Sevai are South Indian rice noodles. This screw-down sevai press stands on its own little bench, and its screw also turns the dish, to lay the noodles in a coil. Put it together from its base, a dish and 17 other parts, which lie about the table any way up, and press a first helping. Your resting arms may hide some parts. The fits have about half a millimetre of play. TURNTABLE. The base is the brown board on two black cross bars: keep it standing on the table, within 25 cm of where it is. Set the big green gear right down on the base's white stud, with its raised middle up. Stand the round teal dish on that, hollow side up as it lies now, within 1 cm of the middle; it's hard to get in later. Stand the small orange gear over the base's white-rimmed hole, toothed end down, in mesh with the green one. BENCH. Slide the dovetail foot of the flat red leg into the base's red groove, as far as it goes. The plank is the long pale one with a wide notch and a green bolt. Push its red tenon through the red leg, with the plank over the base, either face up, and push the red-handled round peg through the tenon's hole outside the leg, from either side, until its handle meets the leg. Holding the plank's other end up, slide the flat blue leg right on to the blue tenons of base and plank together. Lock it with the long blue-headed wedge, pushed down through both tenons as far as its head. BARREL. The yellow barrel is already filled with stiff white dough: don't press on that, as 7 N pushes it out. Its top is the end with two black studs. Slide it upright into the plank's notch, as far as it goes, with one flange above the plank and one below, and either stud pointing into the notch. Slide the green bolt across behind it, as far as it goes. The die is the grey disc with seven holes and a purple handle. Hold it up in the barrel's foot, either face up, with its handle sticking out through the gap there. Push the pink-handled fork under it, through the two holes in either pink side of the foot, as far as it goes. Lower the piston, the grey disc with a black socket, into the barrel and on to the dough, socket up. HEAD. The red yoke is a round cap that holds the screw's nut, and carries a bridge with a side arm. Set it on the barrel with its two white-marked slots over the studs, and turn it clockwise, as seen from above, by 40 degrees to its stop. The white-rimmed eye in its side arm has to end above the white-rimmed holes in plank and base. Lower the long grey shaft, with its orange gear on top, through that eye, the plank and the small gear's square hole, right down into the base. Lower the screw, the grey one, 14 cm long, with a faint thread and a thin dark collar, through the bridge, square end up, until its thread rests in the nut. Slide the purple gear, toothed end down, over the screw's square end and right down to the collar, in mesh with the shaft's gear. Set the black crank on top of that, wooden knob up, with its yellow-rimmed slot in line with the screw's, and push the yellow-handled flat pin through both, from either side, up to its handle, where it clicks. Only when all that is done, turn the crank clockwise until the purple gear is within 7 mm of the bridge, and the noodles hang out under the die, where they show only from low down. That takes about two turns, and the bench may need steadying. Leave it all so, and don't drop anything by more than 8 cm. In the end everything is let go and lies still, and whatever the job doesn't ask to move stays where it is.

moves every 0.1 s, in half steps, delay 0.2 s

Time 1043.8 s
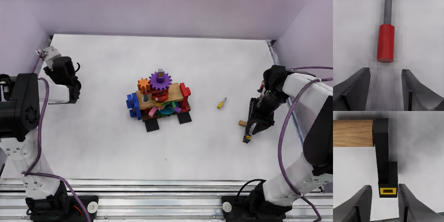C563 R586669318496600492594500465023 L390668380435534568573500569030

R499526502
R500528500
R500526502
R500520502
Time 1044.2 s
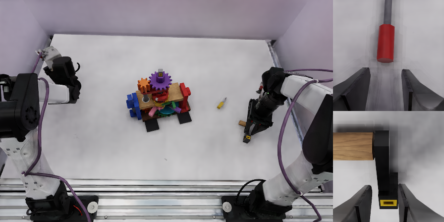C563 R586671318497600493594501465023 L390668380435534568573500569030

R499514504
R499508502
R500508500
R500508500
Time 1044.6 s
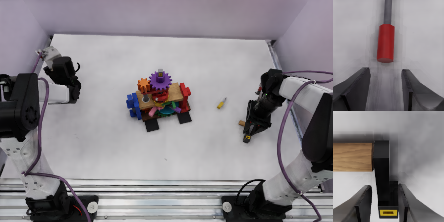C563 R586673319497600493594501465023 L390668380435534568573500569030

R500508500
R498506499
hold
hold
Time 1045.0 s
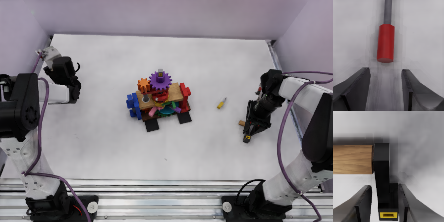C563 R586674319497600493594501465023 L390668380435534568573500569030

hold
hold
hold
R500498500500502500476
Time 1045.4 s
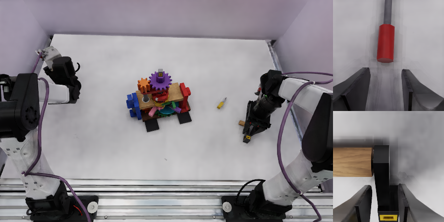C563 R586674319497600494594501465023 L390668380435534568573500569030

R500498500500502500476
R500498500500502500485
R500498500500500500491
R500498500500500500491
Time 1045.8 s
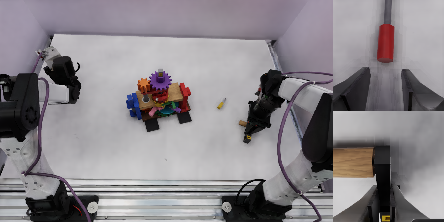C563 R586674319497600494594501465010 L390668380435534568573500569030

R500498500500500500491
R500488500
R500476500
R500458502
R500440502
R501428504
R501420506
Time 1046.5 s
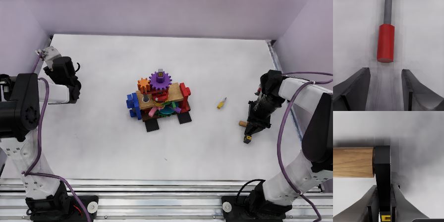C563 R586673318496600492594501465010 L390668380435534568573500569030

R501436504
R500454500
R500470498
R500474500
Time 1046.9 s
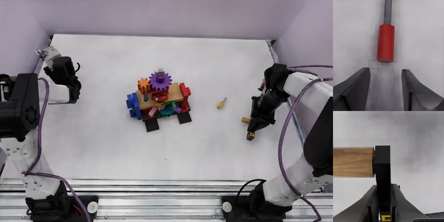C563 R586667319497600493594501465010 L390668380435534568573500569030

R501476504
R501476506
R502478508
R500482508
